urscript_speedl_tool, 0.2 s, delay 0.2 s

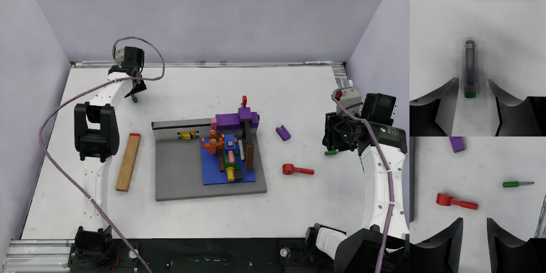R 358 751 443, -12 76 63, 98 0 18, 30. L -281 906 757, -31 75 58, 88 0 47, 36. Camera 954, 0 86 52, 100 0 0

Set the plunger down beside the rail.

speedl(in_tool([0.001, -0.002, 0.000, 0.01, 0.01, 0.00]), a=5) # right
rq_move(170) # right
speedl(in_tool([-0.006, 0.005, 0.017, 0.00, 0.00, 0.00]), a=5) # left
rq_move(154) # left
